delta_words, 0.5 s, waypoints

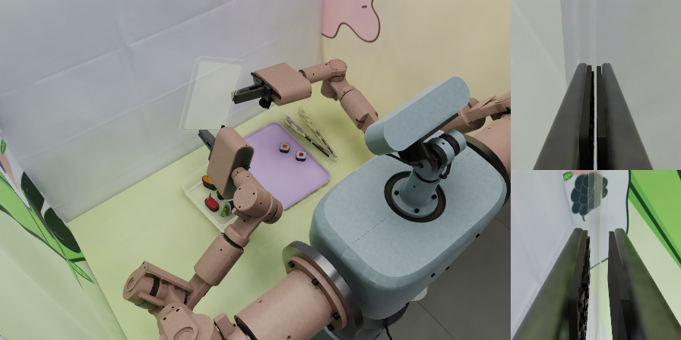R -45 887 855, -87 -12 -48, 50 -22 -84, 7. L -131 946 776, -50 22 83, -28 87 -40, 0. Camera 1180, 0 82 57, 100 0 0

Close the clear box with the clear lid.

R right 1 away 1 tipaway 10 cw 1 tipleft 5 close 5 L left 7 down 5 away 12 tipaway 10 cw 1 tipleft 6 close 1
